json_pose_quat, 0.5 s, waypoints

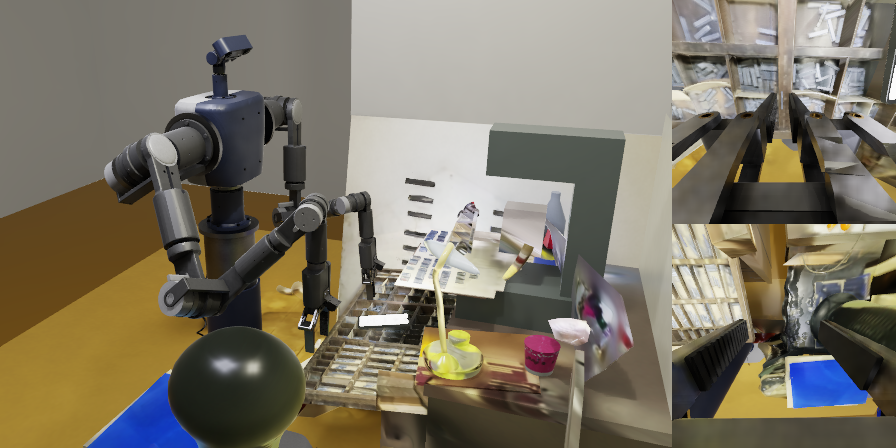R 464 -426 -17, 1 -2 -100, -3 -100 2, 75. L 395 236 -210, 9 0 -100, 2 -100 0, 14. Camera 944 -1615 747, -32 88 -34, 94 34 0
{"right": {"position": [0.464, -0.426, -0.017], "rotation": [0.009, 1.000, -0.015, 0.004], "gripper": 0.075}, "left": {"position": [0.395, 0.236, -0.210], "rotation": [0.000, -0.999, -0.012, -0.043], "gripper": 0.014}}

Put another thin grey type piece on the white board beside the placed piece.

{"left": {"position": [0.396, 0.239, -0.213], "rotation": [0.004, -0.999, -0.017, -0.046]}}
